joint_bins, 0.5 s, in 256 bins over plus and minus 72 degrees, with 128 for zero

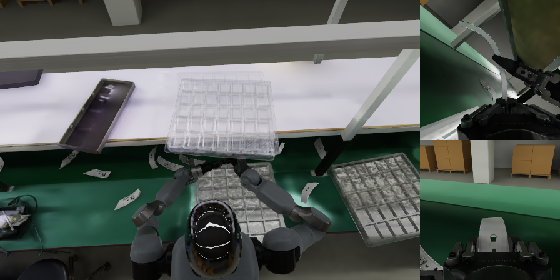R joints -36 47 -24 100 59 -17 25, 638 -117 184, 87 30 -38, 32 -95 -3, 47. L joints 31 -73 23 -49 -77 17 47, 586 -136 150, 30 -95 1, -59 -17 79, 4. Camera -137 3 1429, 56 -2 -83, -6 -100 -2

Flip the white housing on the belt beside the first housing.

128 128 128 128 128 128 128 81 129 130 128 126 128 128 129 60
